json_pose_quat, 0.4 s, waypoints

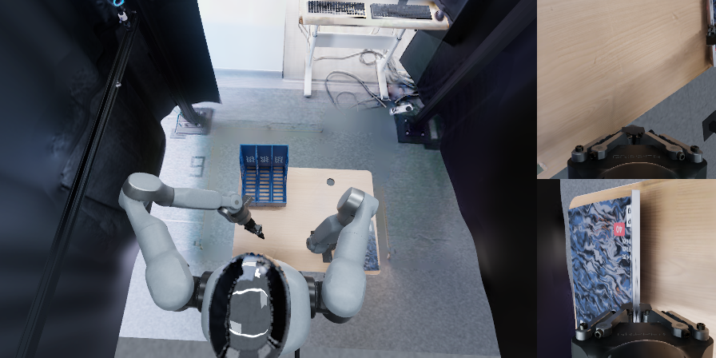R 233 -444 20, 11 -66 -74, 0 75 -67, 8. L 220 5 180, -34 -48 -81, -26 -78 57, 0. Camera 44 -26 1456, 35 2 -94, 5 -100 0
{"right": {"position": [0.233, -0.444, 0.020], "rotation": [0.051, -0.021, 0.933, -0.356], "gripper": 0.008}, "left": {"position": [0.220, 0.005, 0.180], "rotation": [0.281, 0.934, -0.176, -0.130], "gripper": 0.000}}

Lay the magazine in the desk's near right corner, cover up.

{"right": {"position": [0.232, -0.443, 0.019], "gripper": 0.022}}
